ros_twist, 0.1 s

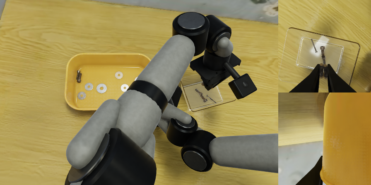R 480 -17 65, 82 6 -57, 3 99 13, 3. L 449 -164 90, -34 -14 -93, -44 90 2, 12. Camera 269 68 656, 28 -7 -96, -5 -100 6

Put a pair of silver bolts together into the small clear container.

right_twist: {linear: {x: 0.000, y: 0.000, z: 0.000}, angular: {x: 0.00, y: 0.00, z: 0.00}}
right_gripper: {position: 0.000}
left_twist: {linear: {x: -0.016, y: -0.003, z: 0.023}, angular: {x: -0.01, y: 0.06, z: 0.00}}
left_gripper: {position: 0.024}
